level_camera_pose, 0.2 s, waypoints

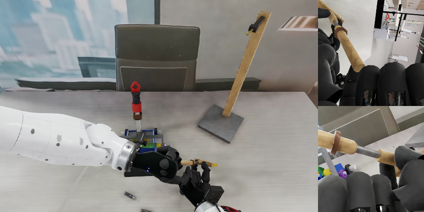R 145 617 314, 47 -15 87, 79 -37 -49, 10, tips -11 -139 187, -4 -152 186, -19 -117 104, -8 -115 99, 5 -116 88. L 68 537 265, 61 70 37, 77 -40 -49, 30, tips -20 136 200, -15 169 193, -13 122 113, 1 121 103, 13 122 90. Camera 695, 0 73 69, 100 0 0
R536654329547485587579463451010t500500500i500500500m500500500r500500500l500500500 L517634316561570537577460451030t500500500i500500500m500500500r500500500l500500500

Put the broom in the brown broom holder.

R536654329547485587579463451000 L518635317561570537577460451028t500499500
